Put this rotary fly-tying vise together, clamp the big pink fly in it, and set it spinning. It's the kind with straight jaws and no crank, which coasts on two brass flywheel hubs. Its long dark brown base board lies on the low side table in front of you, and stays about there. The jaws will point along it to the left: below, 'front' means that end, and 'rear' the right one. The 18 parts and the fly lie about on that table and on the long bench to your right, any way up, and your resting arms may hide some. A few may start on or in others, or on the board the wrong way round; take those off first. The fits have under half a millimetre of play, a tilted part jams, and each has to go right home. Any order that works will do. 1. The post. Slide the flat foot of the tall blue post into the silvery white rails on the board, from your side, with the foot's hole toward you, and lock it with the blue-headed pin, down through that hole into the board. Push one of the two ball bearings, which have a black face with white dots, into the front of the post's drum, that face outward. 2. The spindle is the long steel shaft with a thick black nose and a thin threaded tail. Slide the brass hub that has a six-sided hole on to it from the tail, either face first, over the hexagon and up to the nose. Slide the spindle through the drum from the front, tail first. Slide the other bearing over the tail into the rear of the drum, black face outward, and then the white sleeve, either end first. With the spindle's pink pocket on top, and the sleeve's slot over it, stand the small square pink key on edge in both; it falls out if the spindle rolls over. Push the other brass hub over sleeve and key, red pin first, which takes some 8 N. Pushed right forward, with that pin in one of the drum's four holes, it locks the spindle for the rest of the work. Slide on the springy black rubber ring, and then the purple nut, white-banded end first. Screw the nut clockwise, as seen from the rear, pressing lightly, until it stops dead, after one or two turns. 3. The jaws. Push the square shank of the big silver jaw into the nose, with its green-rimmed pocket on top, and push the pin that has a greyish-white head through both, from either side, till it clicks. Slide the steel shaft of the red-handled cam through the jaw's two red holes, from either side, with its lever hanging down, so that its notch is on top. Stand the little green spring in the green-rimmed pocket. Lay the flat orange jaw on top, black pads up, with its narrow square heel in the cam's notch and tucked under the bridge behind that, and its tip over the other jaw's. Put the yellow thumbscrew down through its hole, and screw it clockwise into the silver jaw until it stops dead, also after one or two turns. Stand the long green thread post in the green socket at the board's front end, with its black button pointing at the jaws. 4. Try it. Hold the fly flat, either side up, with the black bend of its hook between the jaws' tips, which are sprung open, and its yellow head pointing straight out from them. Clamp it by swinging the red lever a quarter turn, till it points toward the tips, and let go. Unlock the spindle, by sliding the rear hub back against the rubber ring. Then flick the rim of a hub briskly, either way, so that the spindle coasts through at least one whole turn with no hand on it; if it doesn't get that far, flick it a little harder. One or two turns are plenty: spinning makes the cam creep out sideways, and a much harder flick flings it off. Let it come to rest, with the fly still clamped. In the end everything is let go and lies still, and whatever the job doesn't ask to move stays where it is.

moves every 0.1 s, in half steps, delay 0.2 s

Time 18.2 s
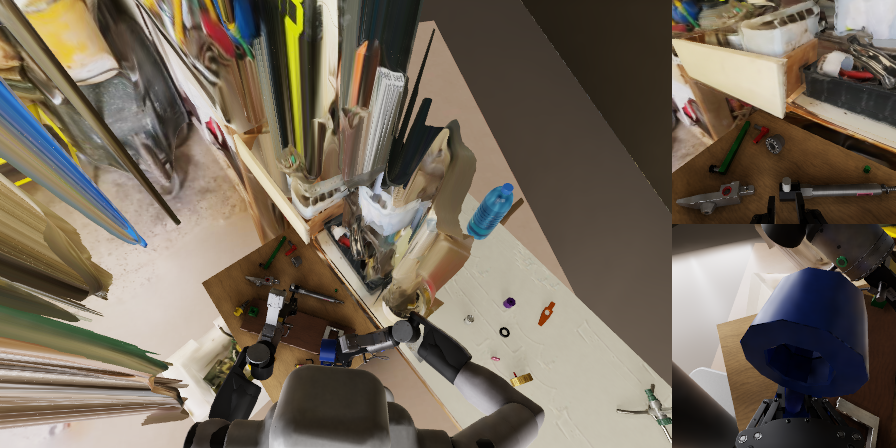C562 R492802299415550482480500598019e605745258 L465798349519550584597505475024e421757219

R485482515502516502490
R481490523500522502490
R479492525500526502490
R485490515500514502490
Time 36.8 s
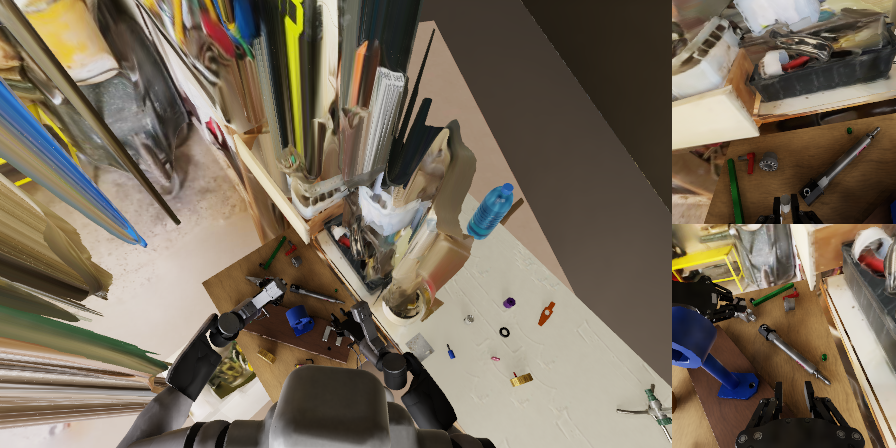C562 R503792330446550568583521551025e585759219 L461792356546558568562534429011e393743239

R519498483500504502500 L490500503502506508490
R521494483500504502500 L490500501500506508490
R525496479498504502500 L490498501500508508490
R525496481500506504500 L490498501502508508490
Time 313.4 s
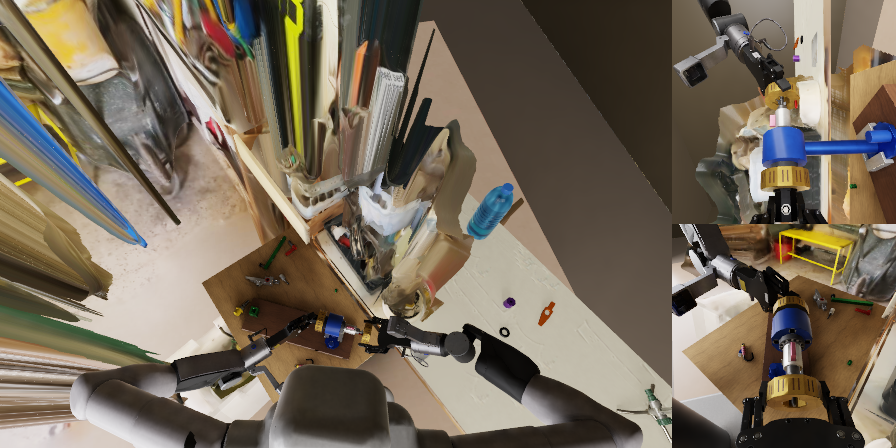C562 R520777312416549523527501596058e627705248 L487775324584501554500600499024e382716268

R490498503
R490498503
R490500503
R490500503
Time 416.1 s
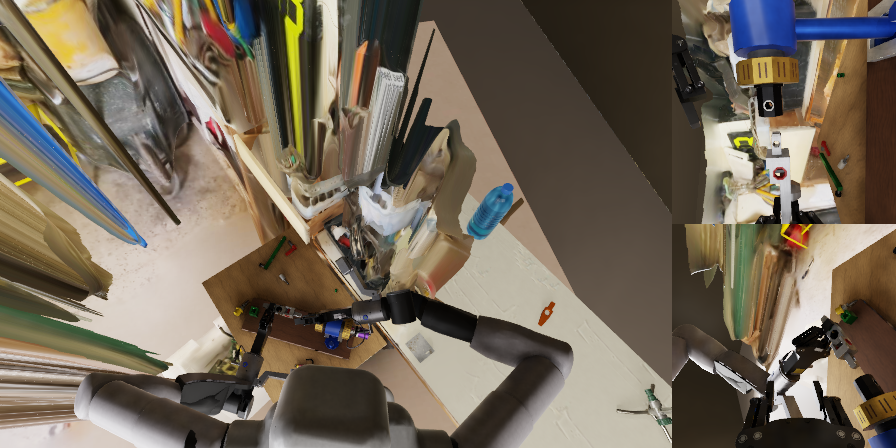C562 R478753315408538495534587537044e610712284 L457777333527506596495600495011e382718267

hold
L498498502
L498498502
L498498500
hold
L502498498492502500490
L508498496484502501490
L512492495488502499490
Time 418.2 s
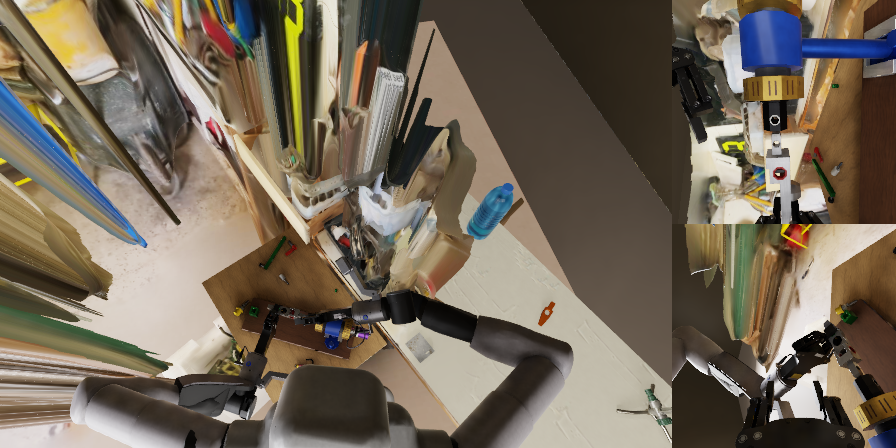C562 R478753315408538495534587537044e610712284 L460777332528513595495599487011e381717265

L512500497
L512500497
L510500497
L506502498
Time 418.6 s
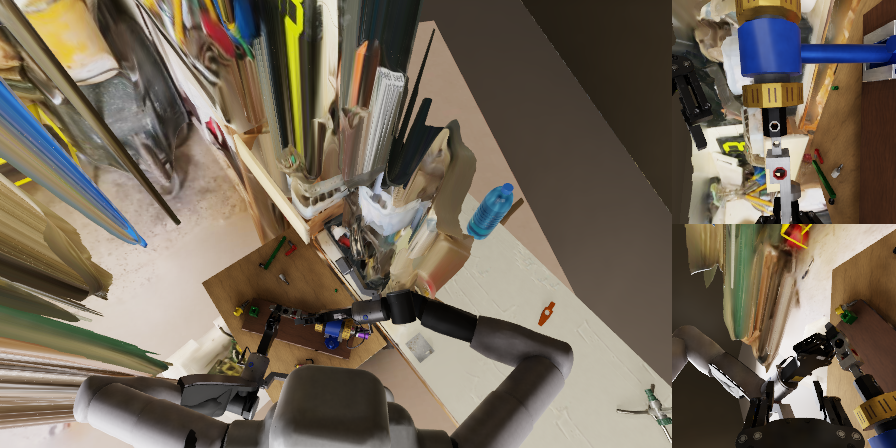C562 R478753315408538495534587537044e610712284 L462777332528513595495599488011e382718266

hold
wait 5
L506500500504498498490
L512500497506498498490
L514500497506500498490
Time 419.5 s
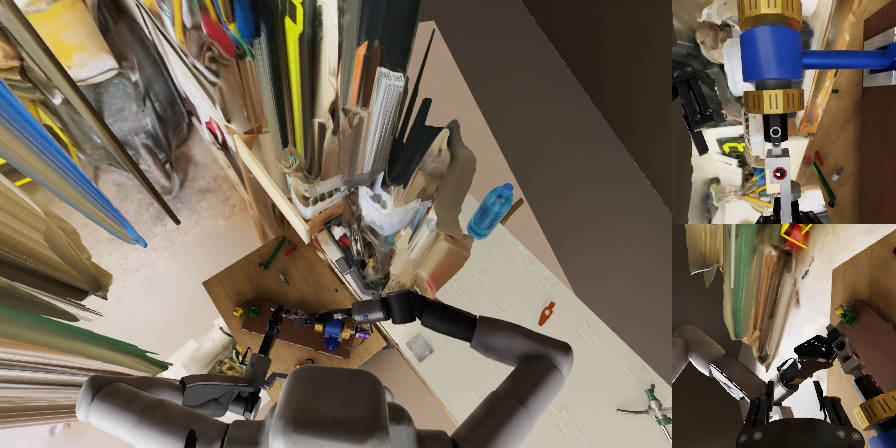C562 R478753315408538495534587537044e610712284 L463777331528513595496599488011e383720266

L510498499512500497490
L510498499516500497490
L512500499514500497490e509532484
L510500499508500498490e505526478
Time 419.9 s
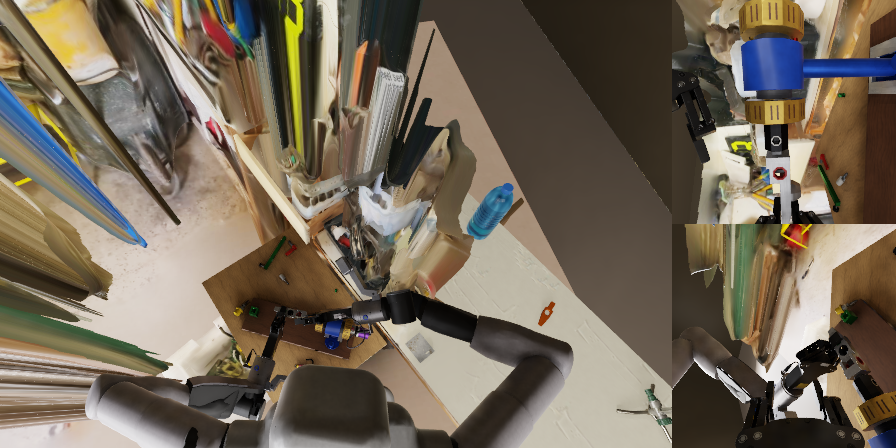C562 R478753315408538495534587537044e610712284 L466777331528506596498600494011e385724267

hold
hold
hold
hold
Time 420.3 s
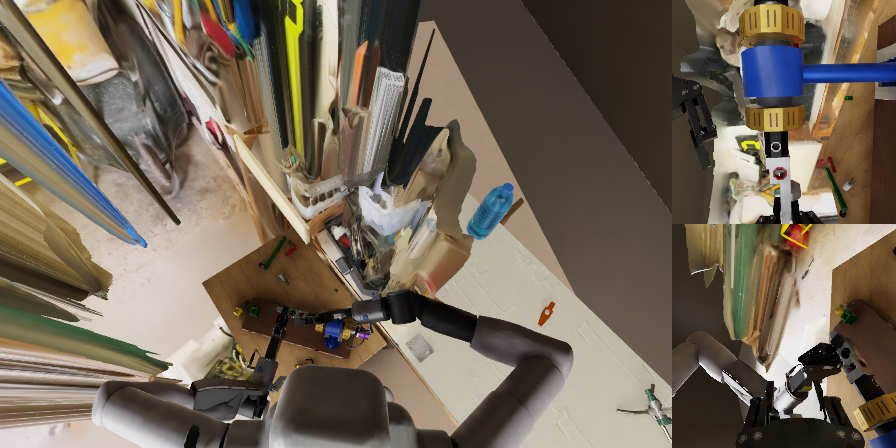C562 R478753315408538495534587537044e610712284 L467777330527501596499600500011e386728265

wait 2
L500500500500500500518
L500500500500500500518
L500500500500500500515e497504484
Le497504484
L494500498
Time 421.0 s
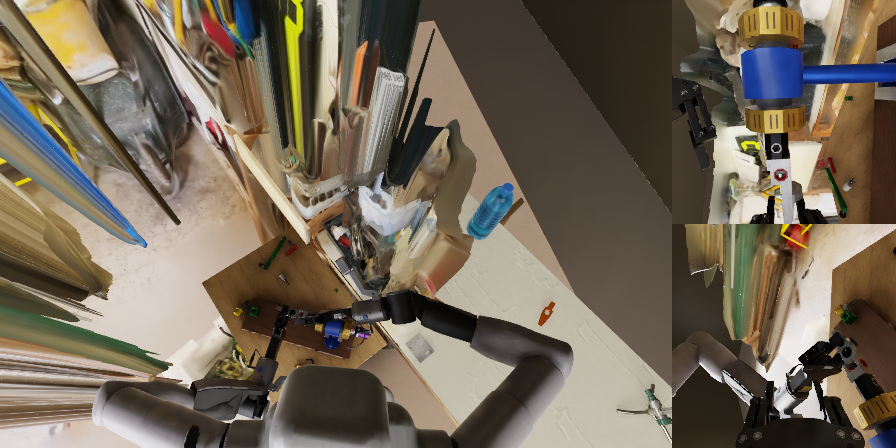C562 R478753315408538495534587537044e610712284 L467777331528501596499600500026e386728264

L496500500
hold
hold
hold
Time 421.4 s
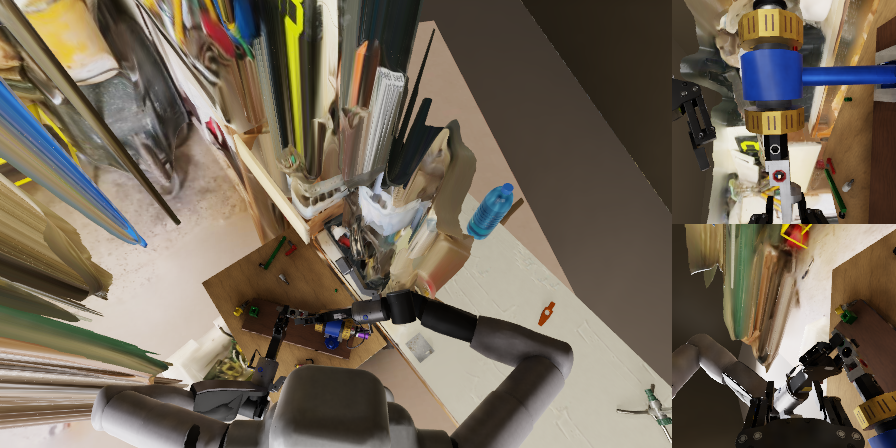C562 R478753315408538495534587537044e610712283 L467777330528501596499600499027e386729263

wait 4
R504500492500504504500 L492496490
R505502484498506508500 L487496479
R507504476499508512500 L485498473
R509506476499508512500 L487502471
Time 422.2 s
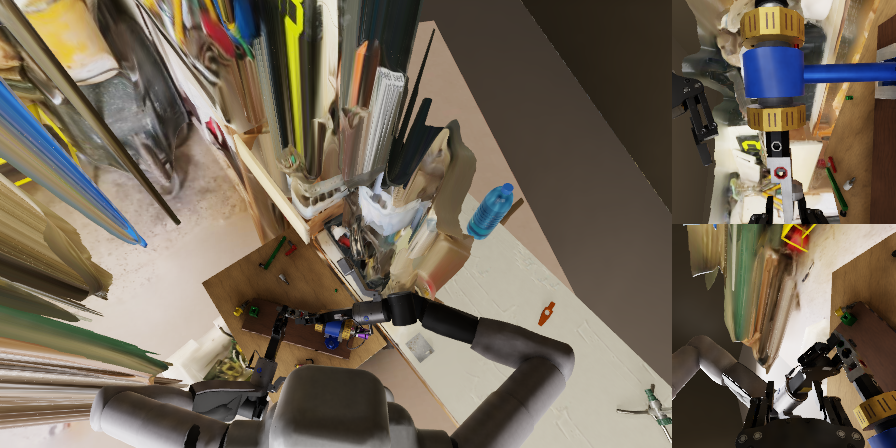C562 R478753315407536497533587536044e611712282 L466776330527500596499600500028e385728262

R509506476497506510500 L489500475e490496470
R507504478499506510500 L483498485e488490469
R507504478499508510500 L472496495
R507506474497508510500 L470492500
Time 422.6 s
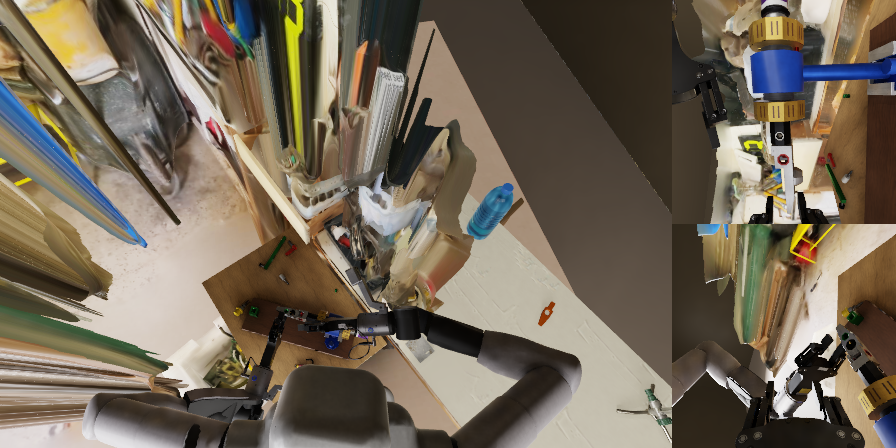C562 R480753311404528502527590535044e615714277 L464775325528500596499600500028e383726258

R507504474499506512500 L472488501
R507504476499506512500 L474488501
R505506486498504506500 L474492509496500506500
R502504492 L475496515493502512500
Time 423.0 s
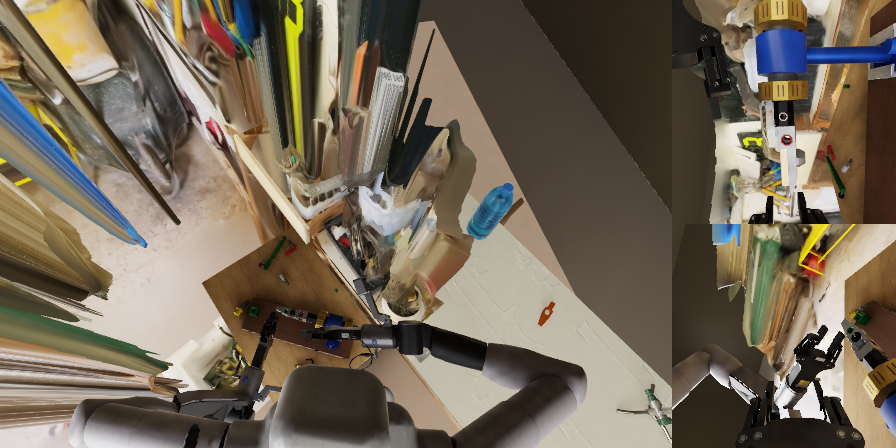C562 R481754307402520508522592533044e617716272 L458774325528501596499600499028e381721255

L475494517491504514500
L481496513493502510500
L489500519489502517500
L495508524481504525500
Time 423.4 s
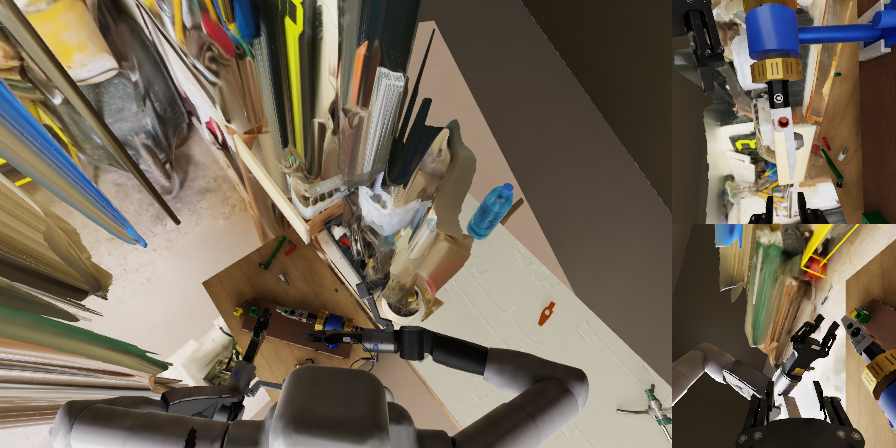C562 R482754306402519509521592533044e617716270 L453774327529508595491599494028e378713254

L495498520487504519500
L493498520489504517500
L493508522481504521500
L493500520487502517500
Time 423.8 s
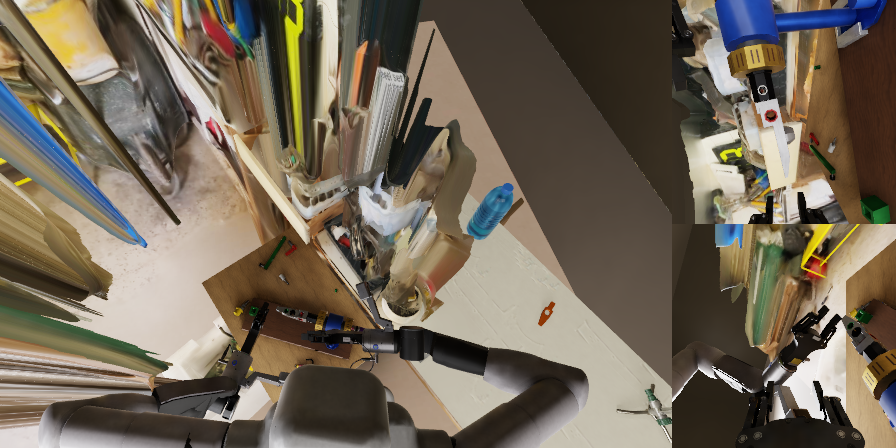C562 R482754306402519508521592533044e617716270 L452775331530523593477596484028e376706253

L491494520489504513495
L485504521481506515495
L483498523483504515500
L483496523485502513500
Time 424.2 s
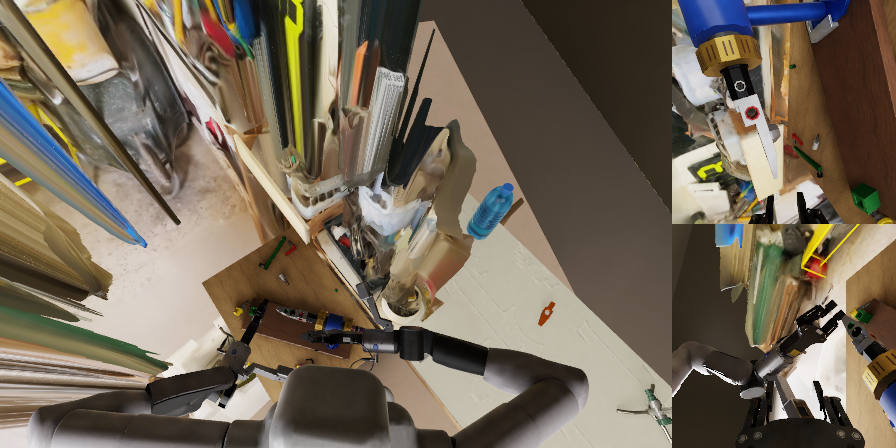C562 R482754306402519508520592533044e617716270 L450778334529539588465589472025e375701252

L481500521483504511500
L477498523483504513500
L483496519490502508500
L485494517490502504500
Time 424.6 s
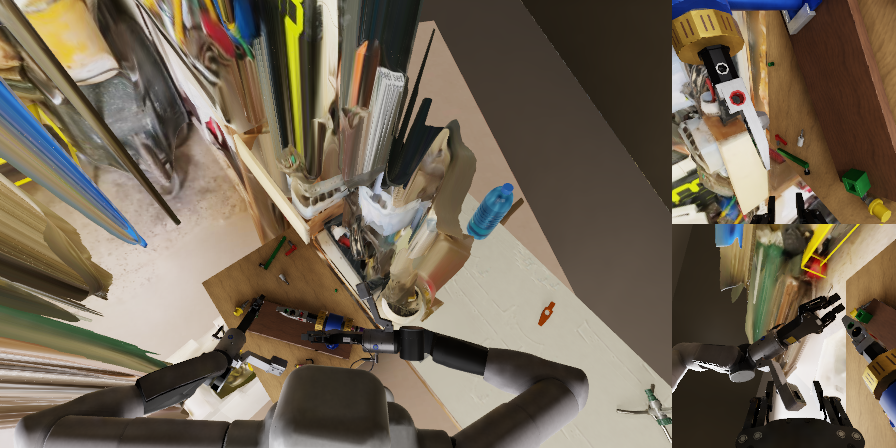C562 R482754306402519508520592533044e617716270 L447780338527554580455581461023e375696249

L479504515482502507500
L471500523483502511500
L477498519488502507500
L477496519488502507500
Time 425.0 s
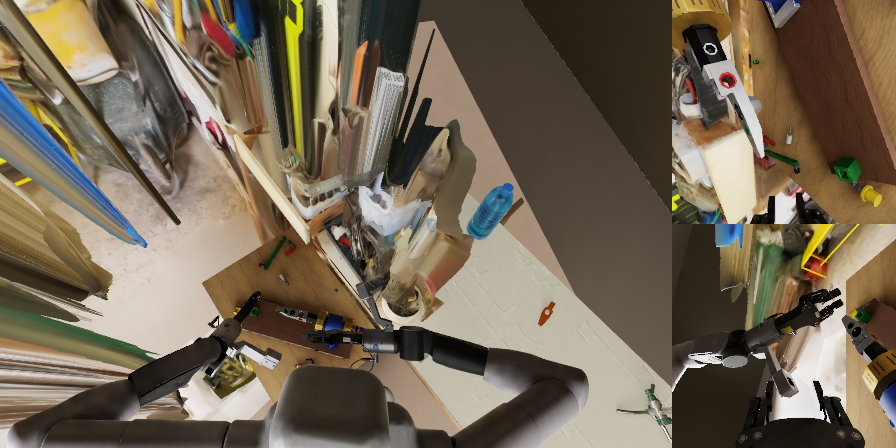C562 R482754306402519508520592533044e617716270 L443781340526564572450573454023e375694248

L475502515482502507500
L473498521482500507500
L479498519486500507500
L483500521484502507500
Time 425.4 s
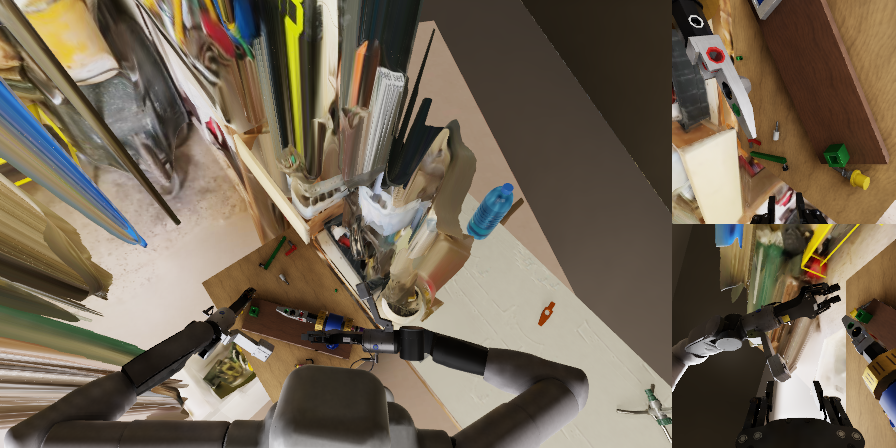C562 R482754306402519508520592533044e617716270 L438781343524574563445564446023e375694248

L483506521480504507500
L481502527480502507500
L489500521488500505500
L495502522488502507500
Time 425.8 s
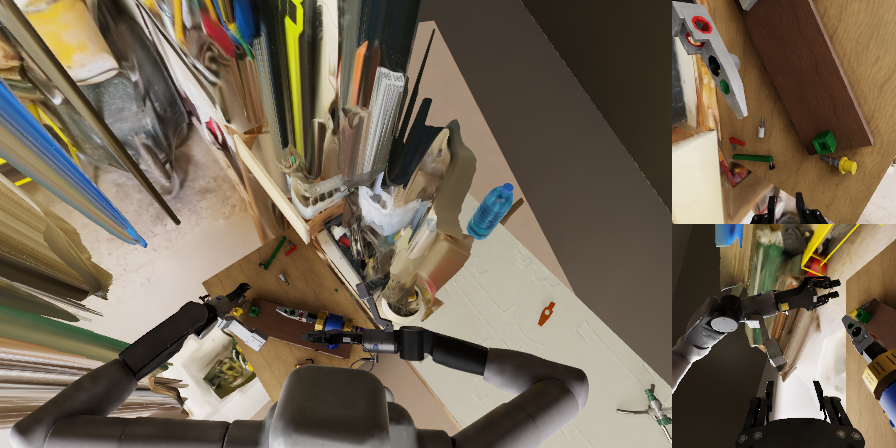C562 R482754306402519508520592533044e617716270 L434783345520583552440552439023e375696251

L497512522480504509500
L500506530480504509500
L509508528484502509500
L517508527488500509500e520546549
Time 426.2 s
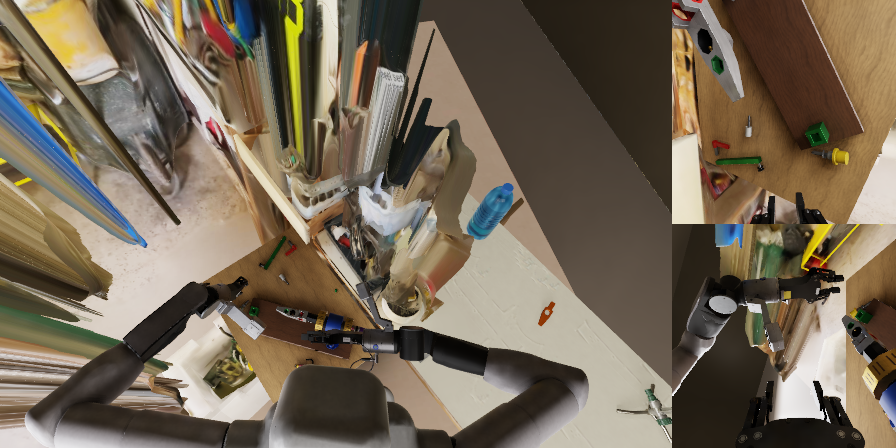C562 R482754306402519508520592533044e617716270 L431785349515590540436540434023e376701258

L523512525488502509500e525548551
L525516521486502509500
L521514517488502507500
L525508519494502504500
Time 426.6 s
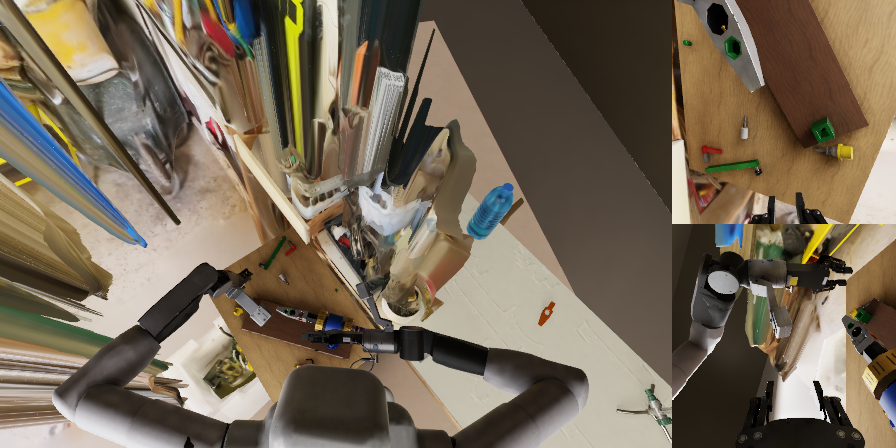C562 R482754306402519508520592533044e617716270 L433787353508595531433528431023e380709268

L525510513494500506500
L529512511494502506500
L529512513496502506500e522500541
L529512513496500506500e522494541
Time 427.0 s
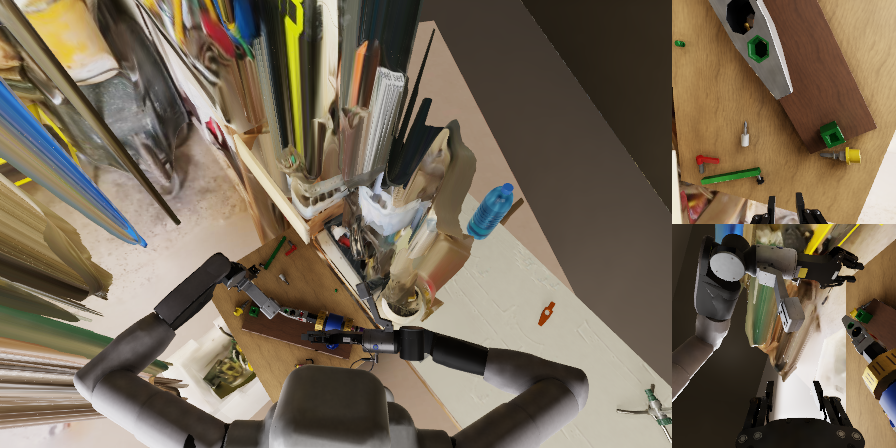C562 R482754306402519508520592533044e617716270 L437789356504597525431521430023e385713276

L529510515496502506500
L529510515494502506500
L525510511496500506500
L527510511496500506500e524488537
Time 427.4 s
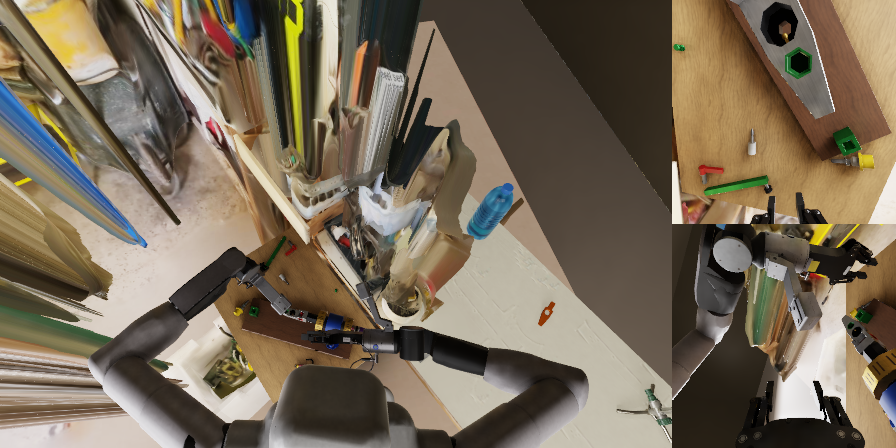C562 R482754306402519508520592533044e617716270 L442792359499597523430516430023e389714283

L527512511496502506500e524482539
L527508515498502506500
L527508513498500506500
L526510509496500506500
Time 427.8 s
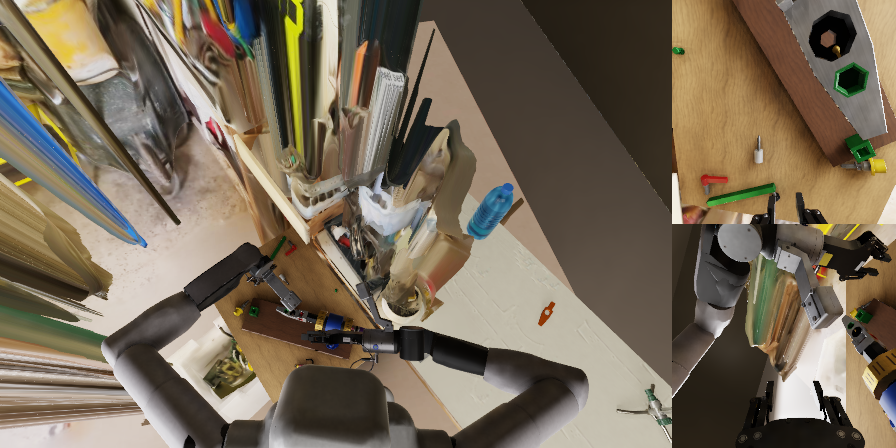C562 R482754306402519508520592533044e617716270 L447794361495598520429511430023e394713290

L524510509496502506500e528480535
L520508509e526472533
L515504511498500506500
L514504509
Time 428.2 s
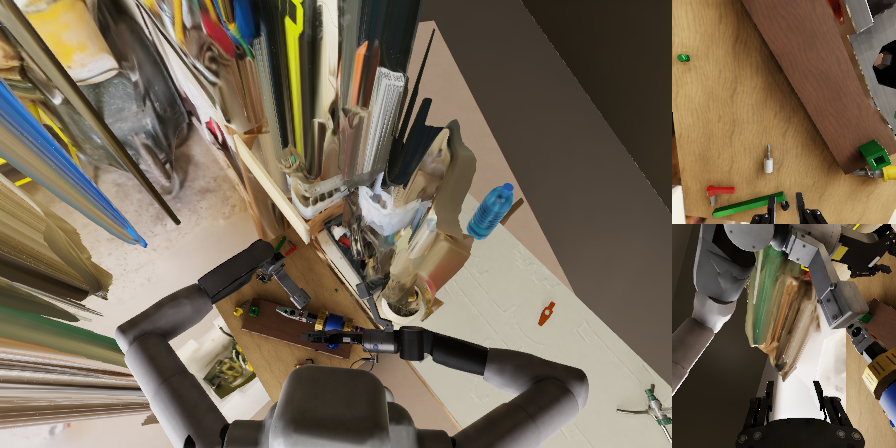C562 R482754306402519508520592533044e618716270 L452796363491598518428507431023e399712296

L518506505498502504500
L512508503e519474521
L508510504e517468521
L500506508
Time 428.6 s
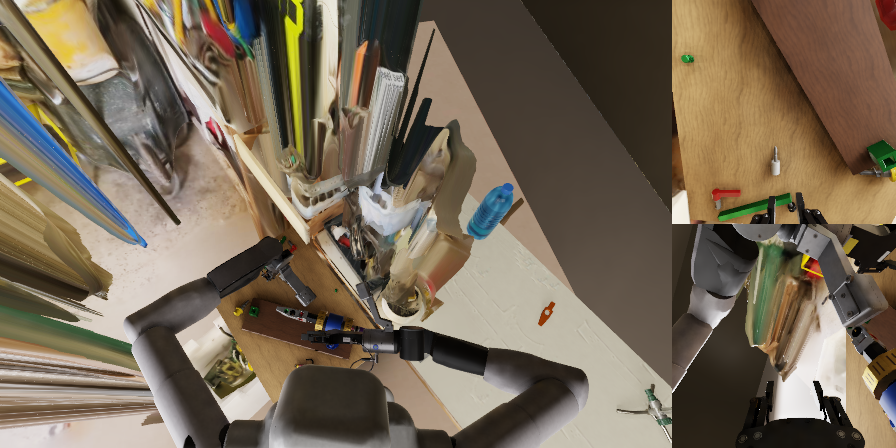C562 R482754306402519508520592533044e618716270 L455797364489598517428504431023e403710300

L502508506498500504500
L506508502
L506508500e515480513
L506510500e515476513
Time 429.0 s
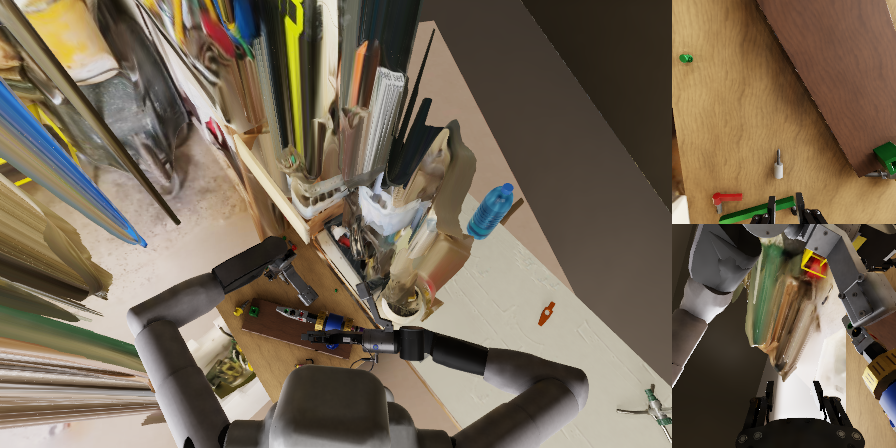C562 R482754306402519508520592533044e618716270 L455799365487598517428502431023e406707303

L500506506
L504506504
L504506504
L506508502498500502500e519484513
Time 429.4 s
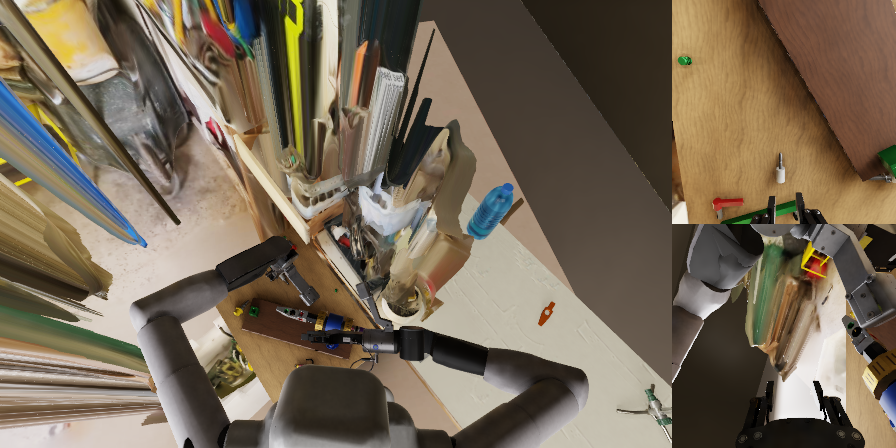C562 R482754306402519508520592533044e618716270 L456800366487598516427502431023e408704305

L506510500e521480515
L502506506
L502506506
L504506502
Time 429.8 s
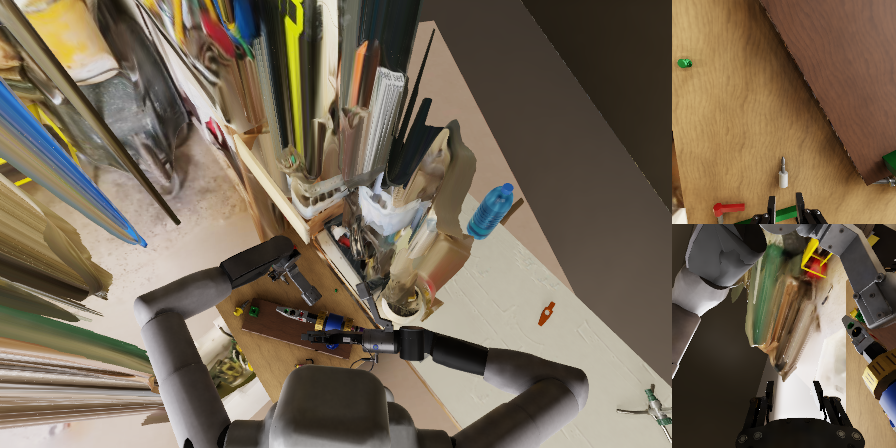C562 R482754306402519508520592533044e618716270 L457802366486598516427501431023e410702307

L504504498e510490507
L502504496e508488506
hold
hold
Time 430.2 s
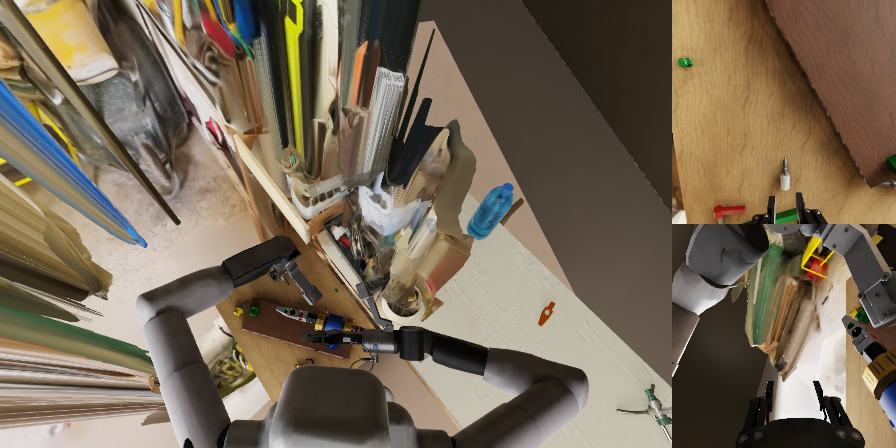C562 R482754306402519508520592533044e618716270 L457803366486598515428501431023e411702307

hold
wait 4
L500514500
L500526500498502498500
L498532498
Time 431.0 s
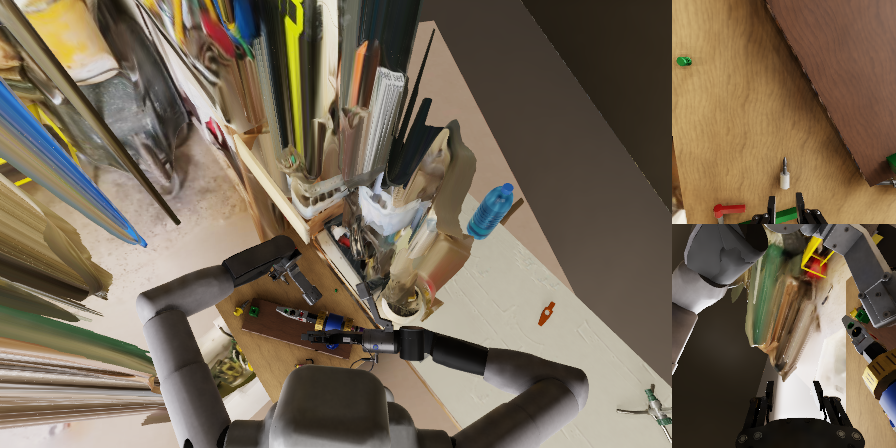C562 R482754306402519508520592533044e618716270 L458803367486598516427501431023e412701308

L496522498
L498518498496500500500
L496516500e510496505
L496512500e508492506
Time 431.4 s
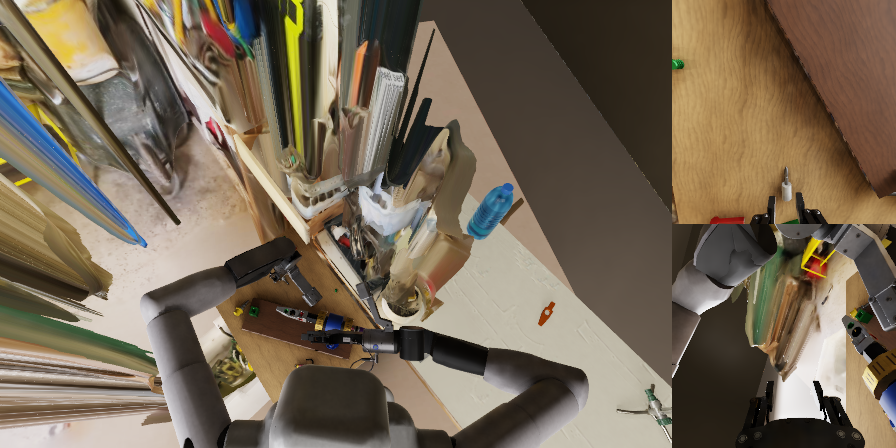C562 R482754306402519508520592533044e618716270 L458807366487598515427501432023e413703308

L494510502
L496510504
L496514502
L496516500
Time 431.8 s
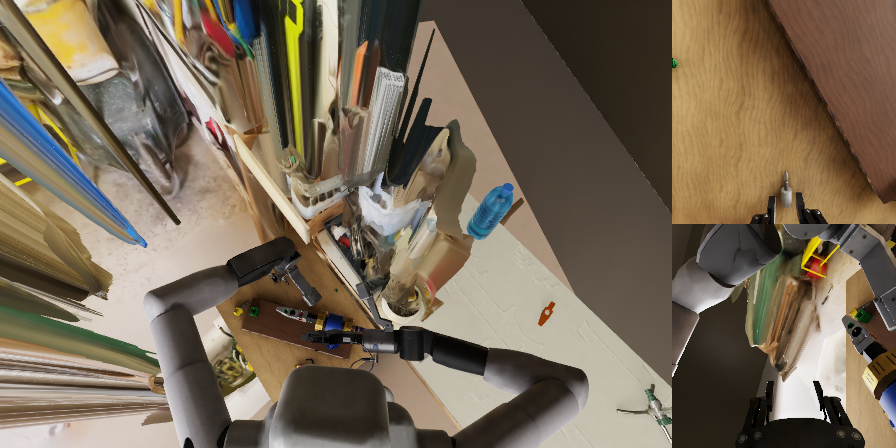C562 R482754306402519508520592533044e618716270 L457810367487598514427500432023e415703309

L496512500
L496506500
L498502500
hold
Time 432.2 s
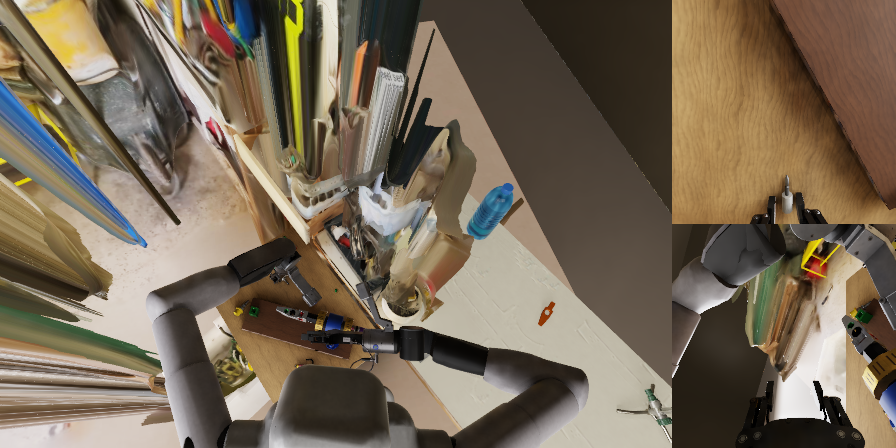C562 R482754306402519508520592533044e618716270 L457812367487598514427500432023e416704309

hold
L496502500
L496502500
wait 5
L498500500500502500493
L498500500500504500493
L498500500500502500493
L498500502
L498500502500500500484
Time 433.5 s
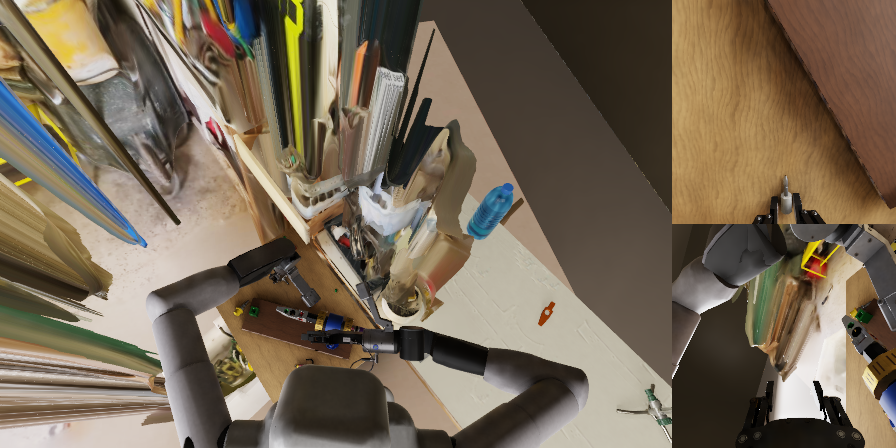C562 R482754306402519508520592533044e618716270 L457812367487598514426500433017e416704309

L498500500500500500486
L500500500500500500490
L500500500502500500491
L500500500502500500490
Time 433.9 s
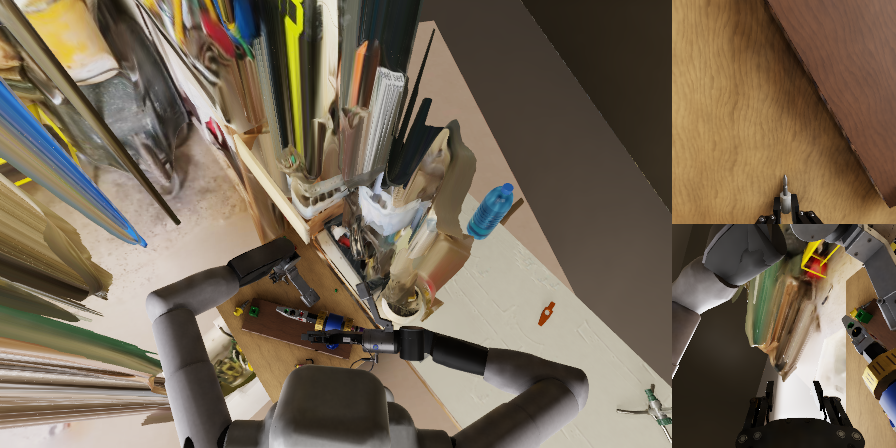C562 R482754306402519508520592533044e618716270 L457812367487598514426500433011e415704309

hold
hold
hold
hold
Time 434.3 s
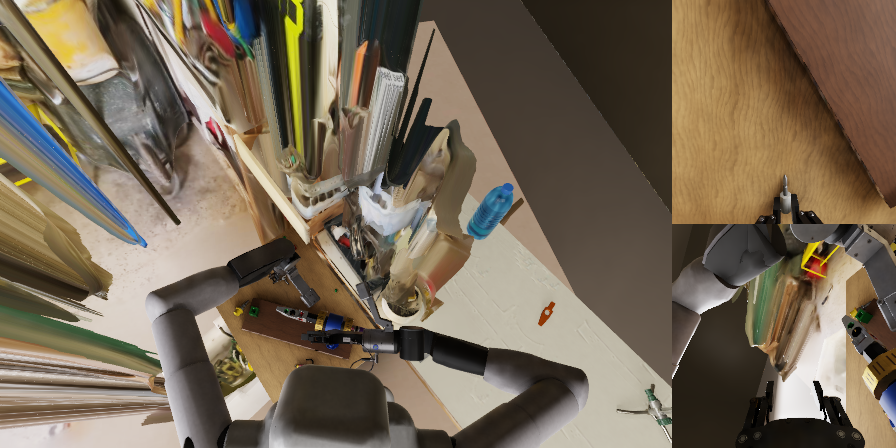C562 R482754306402519508520592533044e618716270 L457812367487598514426500433011e415703309

L502470498
L504438498498502498490
L520420493497514490490
L533420484499526482490
L539428476497532480490
L541432476497532480490
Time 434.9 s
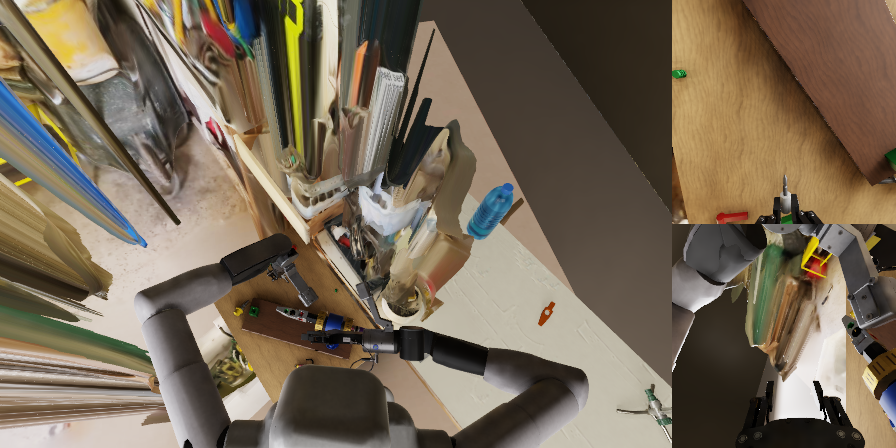C562 R482754306402519508520592533044e618716270 L459802365492599513421502439011e411698307

L543438478497532480490
L541444476497532480490
L541450476497530478490
L541454476497530478490
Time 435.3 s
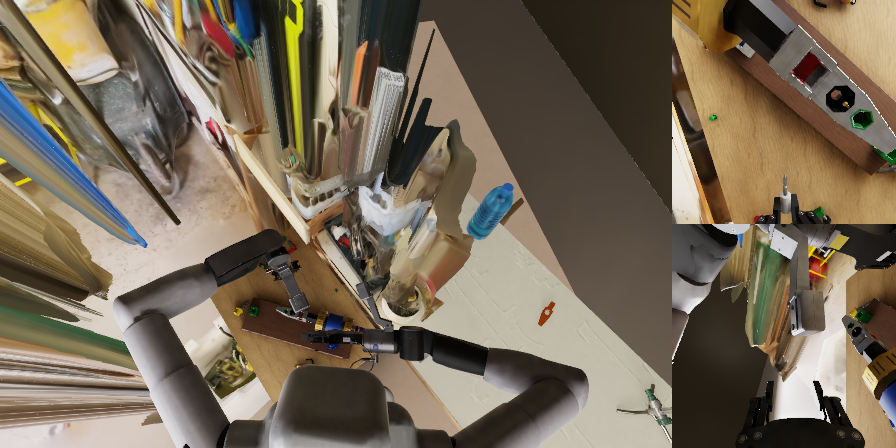C562 R482754306402519508520592533044e618716270 L467790359508599510410512459011e405693303

L539460476497532480490e494488494
L541466476497532480490
L539474474495532482490
L537480476495532482490
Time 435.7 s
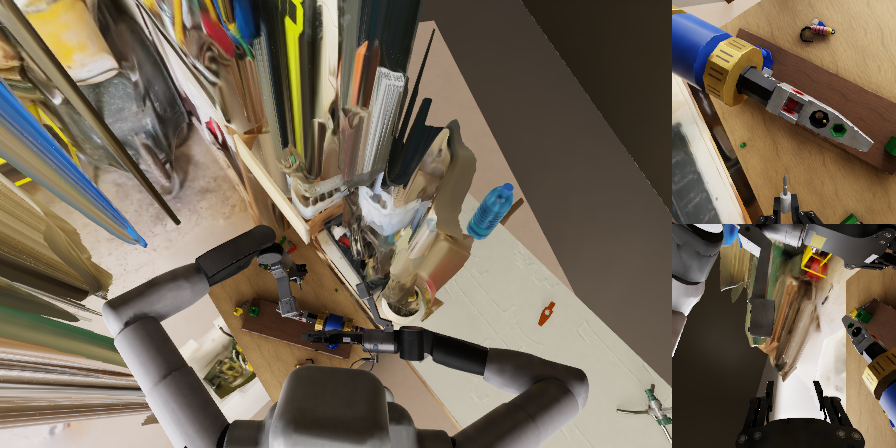C562 R482754306402519508520592533044e618716270 L475782353525597503405525480011e402691301

L539486478497532480490
L539492474497532480490
L537496474495530482490
L535498478495526484490
